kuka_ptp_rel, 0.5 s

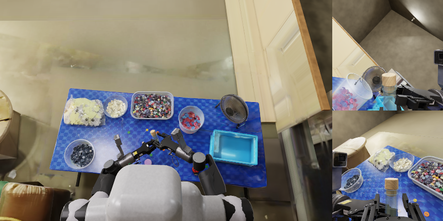R joints -23 14 -15 -101 11 13 34, 331 12 261, 52 78 -34, 71 -62 -33, 43. L joints 14 12 15 -66 -41 -4 -64, 313 15 233, 50 -86 8, -64 -30 71, 25. Camera 58 -22 1419, 34 -2 -94, -2 -100 1

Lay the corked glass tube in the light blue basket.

R: PTP_REL {A1 0.58, A2 -0.37, A3 -0.33, A4 0.59, A5 -0.20, A6 0.01, A7 -0.18}
R: GRIP(37.9)
L: GRIP(0.0)
